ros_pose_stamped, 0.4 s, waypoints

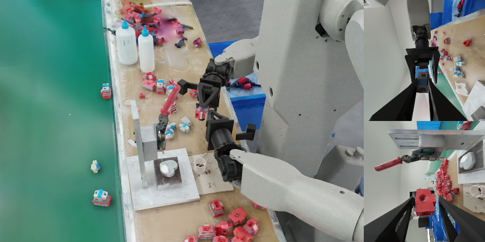R 307 -15 197, 45 89 0, 0 0 -100, 54. L 286 14 201, 5 -100 -8, 6 8 -99, 22. Camera 523 835 1027, -13 -70 -71, -98 18 0
right_pose: {position: {x: 0.3067, y: -0.0155, z: 0.1969}, orientation: {x: -0.688, y: 0.164, z: -0.165, w: 0.687}}
right_gripper: {position: 0.0538}
left_pose: {position: {x: 0.2865, y: 0.0142, z: 0.2013}, orientation: {x: 0.006, y: 0.733, z: -0.679, w: 0.041}}
left_gripper: {position: 0.0224}

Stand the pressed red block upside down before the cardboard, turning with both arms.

right_pose: {position: {x: 0.3019, y: -0.0234, z: 0.1966}, orientation: {x: -0.688, y: 0.164, z: -0.165, w: 0.687}}
right_gripper: {position: 0.0554}
left_pose: {position: {x: 0.2862, y: 0.0139, z: 0.2015}, orientation: {x: 0.006, y: 0.733, z: -0.679, w: 0.042}}
left_gripper: {position: 0.0165}
